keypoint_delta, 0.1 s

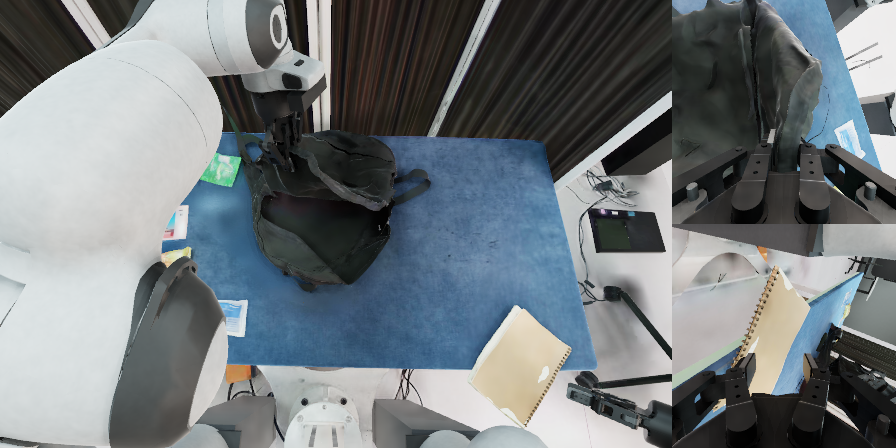R 487 764 -51, -79 49 37, -56 -82 -10, 50. L -75 605 365, 13 90 -42, -38 -35 -86, 11. Camera 834, 2 93 36, 100 -2 0

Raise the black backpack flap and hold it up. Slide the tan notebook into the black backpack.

R506513475490484512501467518 L512495535493492489485488468
